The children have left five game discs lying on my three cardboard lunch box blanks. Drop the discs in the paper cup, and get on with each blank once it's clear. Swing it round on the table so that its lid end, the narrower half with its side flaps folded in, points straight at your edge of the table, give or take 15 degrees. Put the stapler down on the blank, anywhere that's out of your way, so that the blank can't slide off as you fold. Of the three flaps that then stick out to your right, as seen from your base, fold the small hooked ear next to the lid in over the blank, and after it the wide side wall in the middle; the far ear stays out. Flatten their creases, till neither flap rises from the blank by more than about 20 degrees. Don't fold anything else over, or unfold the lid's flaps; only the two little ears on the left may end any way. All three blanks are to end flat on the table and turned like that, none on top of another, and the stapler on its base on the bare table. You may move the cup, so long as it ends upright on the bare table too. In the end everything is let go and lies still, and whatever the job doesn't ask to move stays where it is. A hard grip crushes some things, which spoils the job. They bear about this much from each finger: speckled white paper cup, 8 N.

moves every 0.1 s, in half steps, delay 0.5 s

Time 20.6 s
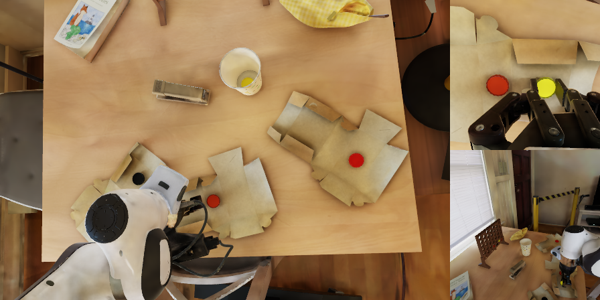C574 R426712246500600500405500470031e436553183

R499518499
R499518499
R499482499
R499446499
R505412510
R509380517
R521382536
R531400549
R538422558
R531454543
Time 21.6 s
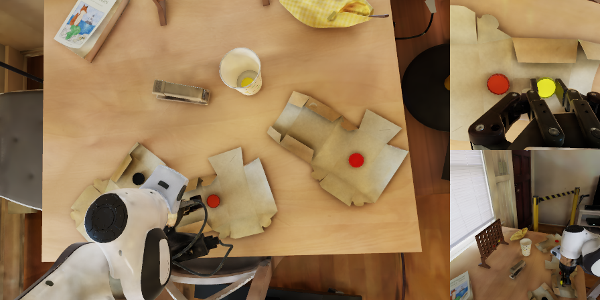C574 R427709247500600500405500470031e437551180

R537466549496498499490
R540470557
R546470571
R540478560
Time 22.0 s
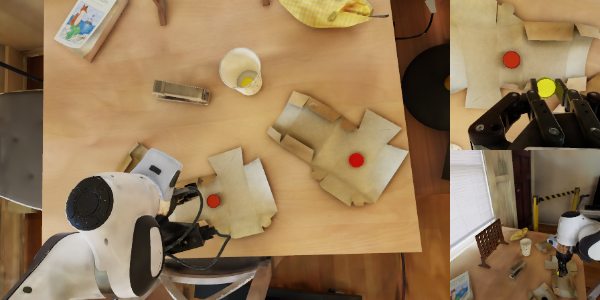C574 R429694255499600501404500471031e441547173

R538478564
R537480568
R540474577
R534480563
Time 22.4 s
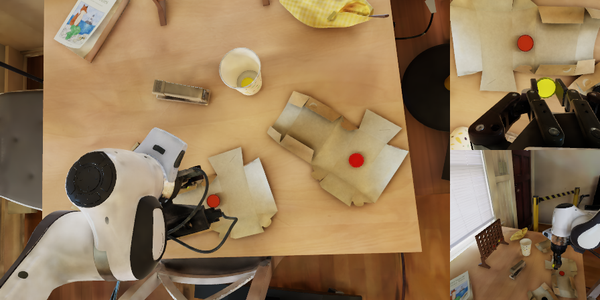C574 R434689263499600502404500471031e442547174

R534480566
R536478570
R539474578
R533480564
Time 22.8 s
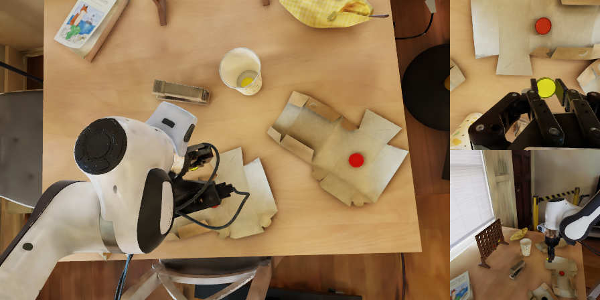C574 R439686272500600502405500470031e442549177

R536482567
R537484571496498499490
R542482581
R534486566
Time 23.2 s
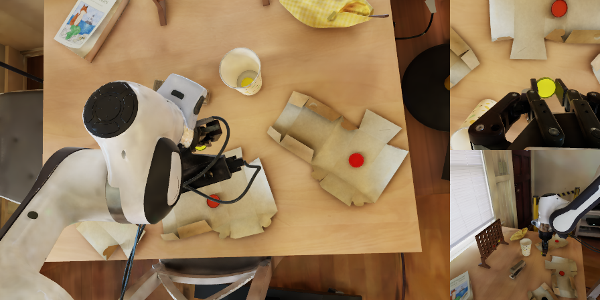C574 R444683282500600502405501470031e443551182

R536494570
R537502574
R539506581
R533508570
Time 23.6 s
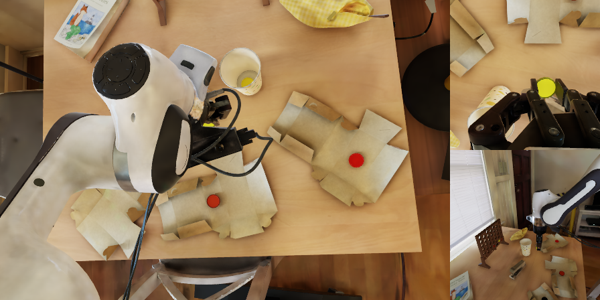C574 R450679293500600502405501469031e444555188

R530510564
R526510557
R521508550
R518506545
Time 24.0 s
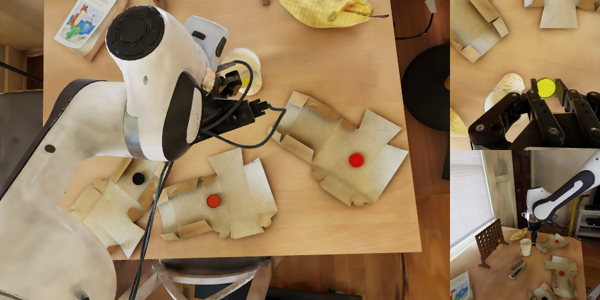C574 R455678303501600502405501469031e445560194

R515506536
R512504531
R509504525
R509502522
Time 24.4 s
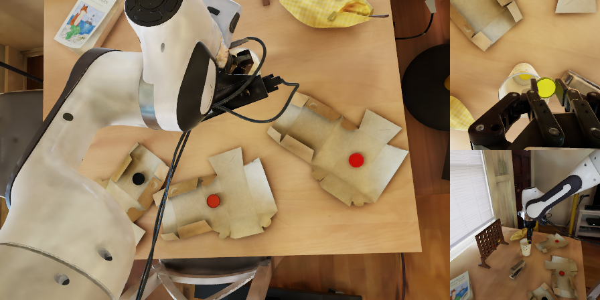C574 R460679311501600502405502469031e446566200

R508502521
R509500520
R506500514
R503500508
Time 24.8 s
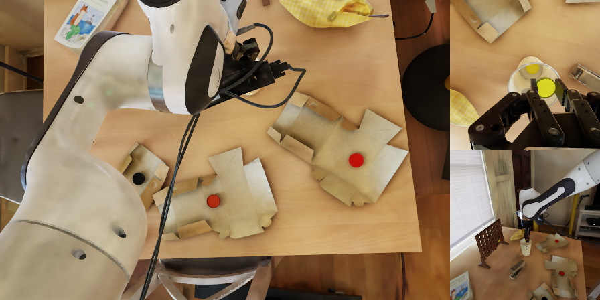C574 R462681316501600502405502469031e446571204

R500498506
hold
hold
hold
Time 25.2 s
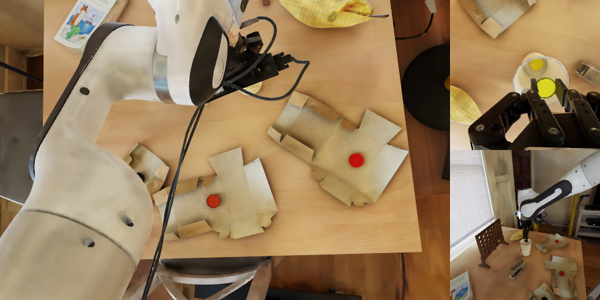C574 R463681319502600502405502469031e447573206

hold
hold
hold
R499502499500500500519
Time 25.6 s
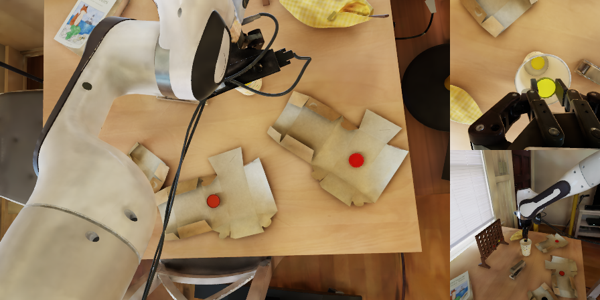C574 R463681319501600500405501469031e447574207

R499500499500500500519
R500500497500500500519
R501500499500500500512
hold
